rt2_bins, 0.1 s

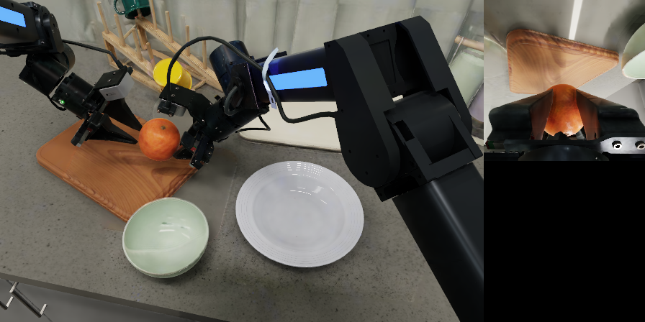R 439 162 92, 2 69 -72, -100 7 5, 30. L 447 251 114, -4 -74 -67, 100 -5 0, 30. Camera -18 -4 587, 66 8 -74, 12 -99 0

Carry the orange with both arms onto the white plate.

0 125 120 128 128 128 128 168 125 121 128 128 128 129 167
